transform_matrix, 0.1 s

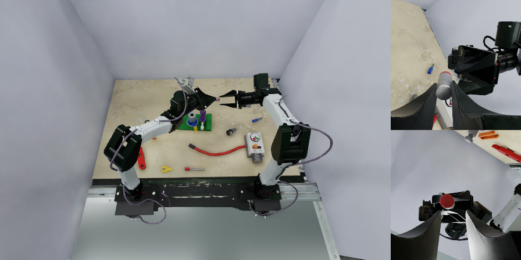R 388 -126 255, 26 84 -48, -86 -2 -51, 31. L 393 -77 260, 65 -76 -6, -45 -45 77, 20. Camera -163 8 966, 48 0 -88, -1 -100 -1
right matrix: 0.437 -0.861 0.258 0.388 -0.542 -0.023 0.840 -0.126 -0.718 -0.507 -0.477 0.255; gripper: 0.031
left matrix: 0.608 -0.454 0.651 0.393 0.472 -0.453 -0.757 -0.077 0.639 0.767 -0.061 0.260; gripper: 0.020

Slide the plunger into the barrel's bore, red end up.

right matrix: 0.457 -0.848 0.270 0.395 -0.547 -0.029 0.836 -0.118 -0.701 -0.530 -0.477 0.253
left matrix: 0.608 -0.453 0.652 0.393 0.472 -0.454 -0.756 -0.077 0.639 0.767 -0.062 0.260; gripper: 0.007
